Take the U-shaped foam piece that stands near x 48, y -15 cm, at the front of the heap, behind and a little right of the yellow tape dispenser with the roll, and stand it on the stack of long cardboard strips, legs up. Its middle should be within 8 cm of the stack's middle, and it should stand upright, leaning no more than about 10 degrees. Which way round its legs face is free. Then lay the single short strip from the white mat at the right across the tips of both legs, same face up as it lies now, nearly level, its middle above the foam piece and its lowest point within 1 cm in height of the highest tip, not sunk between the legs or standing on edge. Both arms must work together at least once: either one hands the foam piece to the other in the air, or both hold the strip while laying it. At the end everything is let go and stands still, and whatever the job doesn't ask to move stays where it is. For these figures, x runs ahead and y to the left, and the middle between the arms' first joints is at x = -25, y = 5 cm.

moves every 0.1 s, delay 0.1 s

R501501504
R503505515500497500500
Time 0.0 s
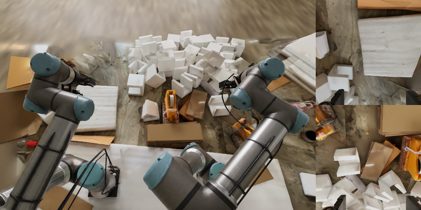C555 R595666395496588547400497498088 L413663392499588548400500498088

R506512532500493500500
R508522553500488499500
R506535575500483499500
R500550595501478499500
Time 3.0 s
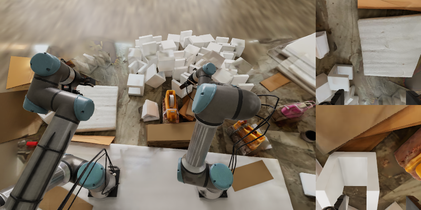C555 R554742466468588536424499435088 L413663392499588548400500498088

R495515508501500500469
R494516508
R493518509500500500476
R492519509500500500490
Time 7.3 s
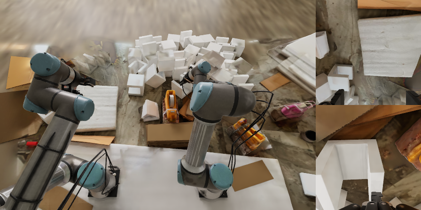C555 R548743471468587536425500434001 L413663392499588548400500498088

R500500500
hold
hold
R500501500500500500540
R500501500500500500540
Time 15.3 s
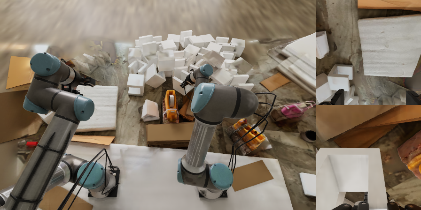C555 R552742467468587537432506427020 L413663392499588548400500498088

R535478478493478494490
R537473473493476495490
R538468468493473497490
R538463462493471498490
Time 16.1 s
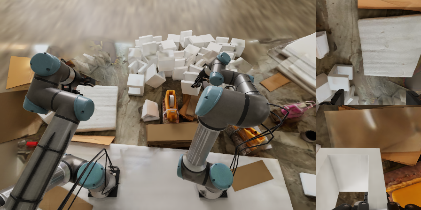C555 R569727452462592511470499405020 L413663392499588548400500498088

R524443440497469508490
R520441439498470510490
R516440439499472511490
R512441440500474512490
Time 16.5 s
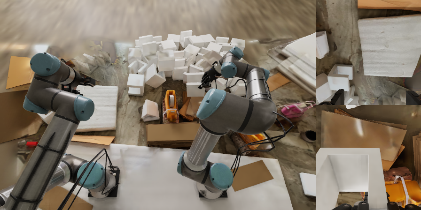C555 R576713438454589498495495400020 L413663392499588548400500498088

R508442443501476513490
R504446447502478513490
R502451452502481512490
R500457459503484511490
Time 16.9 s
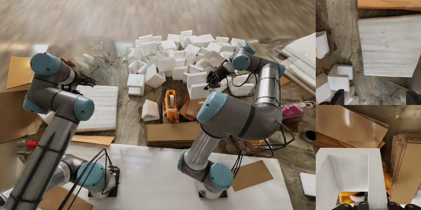C555 R578700424447584488516496401020 L413663392499588548400500498088

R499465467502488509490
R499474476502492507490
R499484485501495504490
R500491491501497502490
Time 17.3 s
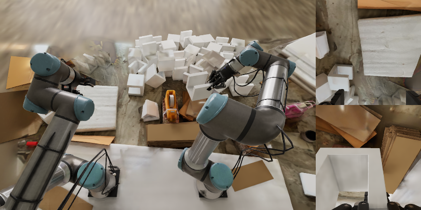C555 R578692417442580484525499403020 L413663392499588548400500498088

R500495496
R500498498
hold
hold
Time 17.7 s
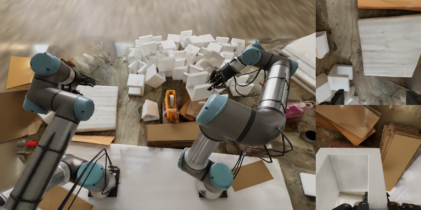C555 R578691416441579484527500404020 L413663392499588548400500498088

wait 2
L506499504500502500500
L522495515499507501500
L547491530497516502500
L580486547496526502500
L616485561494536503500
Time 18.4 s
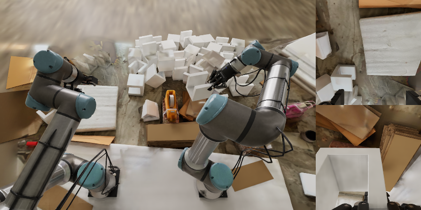C555 R578691416442580484527500404020 L420662397502588547400499506088

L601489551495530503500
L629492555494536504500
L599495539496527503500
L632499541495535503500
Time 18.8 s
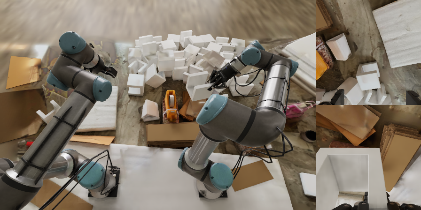C555 R578691416442580484527500404020 L446659411512591541406497533088

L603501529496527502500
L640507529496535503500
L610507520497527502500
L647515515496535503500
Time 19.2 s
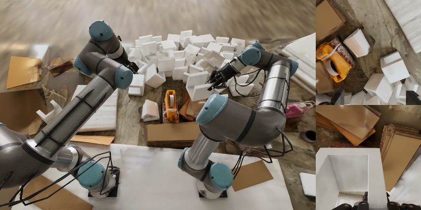C555 R578691416442580484527500404020 L475660419519592533417497556088

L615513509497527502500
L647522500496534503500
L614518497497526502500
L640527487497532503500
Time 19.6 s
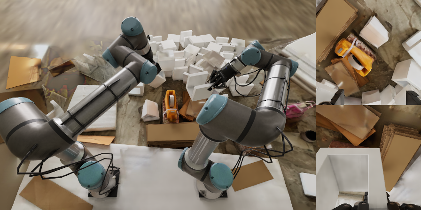C555 R578691416442580484527500404020 L506663422525594525434497575088

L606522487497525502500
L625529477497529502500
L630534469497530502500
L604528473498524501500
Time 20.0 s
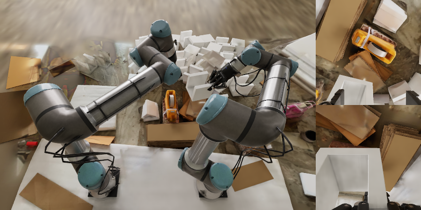C555 R578691416442580484527500404020 L534670419528595516453498588088

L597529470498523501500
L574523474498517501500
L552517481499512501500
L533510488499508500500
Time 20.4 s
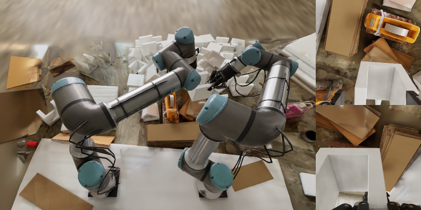C555 R578691416442580484527500404020 L557676413529595510470500595088

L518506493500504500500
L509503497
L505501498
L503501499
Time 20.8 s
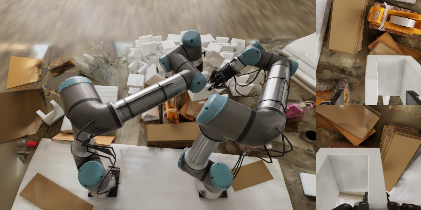C555 R578691416442580484527500404020 L561677411529595508473500596088

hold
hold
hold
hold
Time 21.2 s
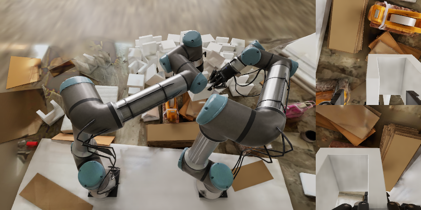C555 R578691416442580484527500404020 L561678411530595509473500596088

hold
L501505501500500500467
L503511501500500501467
L505516501500500501467
L507521501
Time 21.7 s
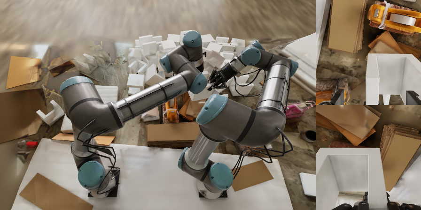C555 R578691416442580484527500404020 L562679412529595509473499596075

L507520500500500501480
L507521500
L508522500
L508523500
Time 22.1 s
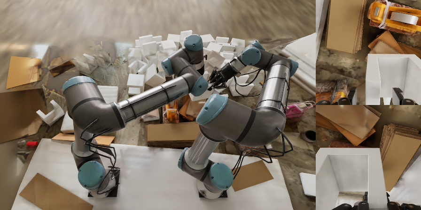C555 R578691416442580484527500404020 L564683412529595509473499596055

L508524500
L507521500
L506518500
L505515500
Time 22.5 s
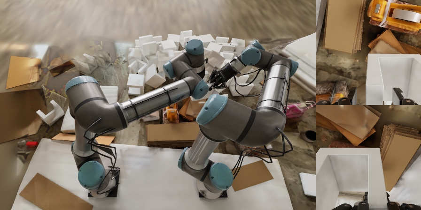C555 R578691416442580484527500404020 L566688412529595509473499596055

L503511500500499500460
L502508500500499500460
L501505500500499500460
L500503500
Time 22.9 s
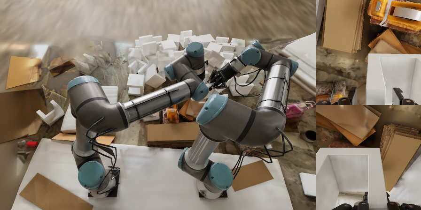C555 R578691416442580484527500404020 L566691412529595509473499596042

L500502500500500501460
L499501500500500501475
L499501500499500501481
L499501500499500501481
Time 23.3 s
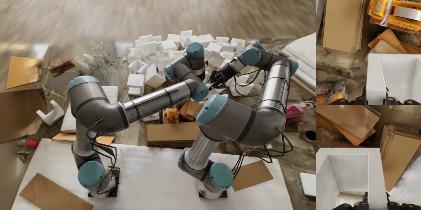C555 R578691416442580484527500404020 L567691412529595509473499596020

L499501500499500500481
hold
hold
hold
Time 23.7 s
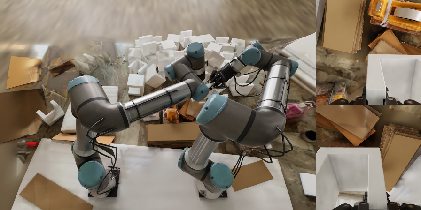C555 R578691416442580484527500404020 L567691412528595509473499596020

hold
R500500500500500500517
R500500500500500500517
R500500500500500500517
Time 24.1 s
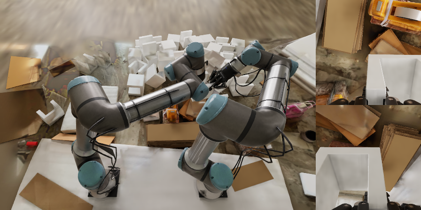C555 R578691416442580484527500404020 L567691412529595508473500596020

R500500500500500500516
R500500500500500500516
hold
hold
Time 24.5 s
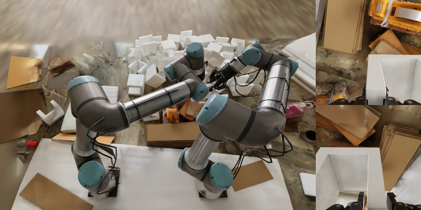C555 R578691416442580484527500404037 L566691412529595508472500596020

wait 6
R504495501
R507491502
R509487502
R511487502
R511487502
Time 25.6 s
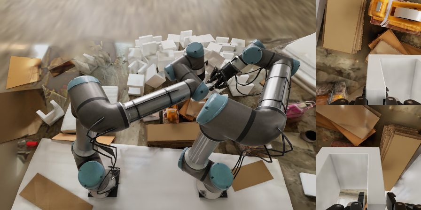C555 R579688416442580484527500404036 L566691412529595509473500596020

R511488502
R509490502
R509490502
R508491502
